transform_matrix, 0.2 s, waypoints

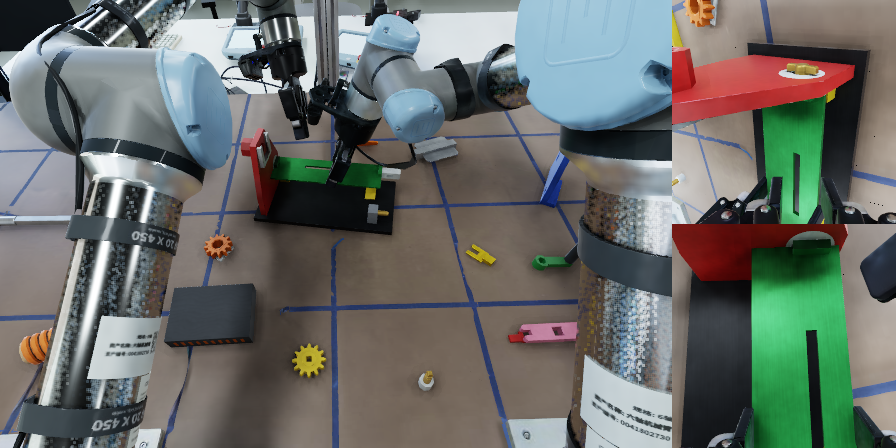R 596 -7 66, 7 32 -94, 98 -18 2, 68. L 658 58 124, -58 -16 -80, 82 -15 -56, 29. Camera -16 -11 612, 65 0 -76, -2 -100 -2
right matrix: 0.164 0.984 0.075 0.596 0.929 -0.179 0.323 -0.007 0.331 0.016 -0.943 0.066; gripper: 0.068
left matrix: 0.032 0.815 -0.578 0.658 0.976 -0.150 -0.158 0.058 -0.215 -0.559 -0.800 0.124; gripper: 0.029

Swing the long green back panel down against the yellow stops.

right matrix: 0.085 0.951 0.298 0.596 0.942 -0.174 0.286 -0.008 0.324 0.256 -0.911 0.064; gripper: 0.028
left matrix: 0.036 0.813 -0.581 0.658 0.976 -0.153 -0.154 0.058 -0.214 -0.562 -0.799 0.124; gripper: 0.030
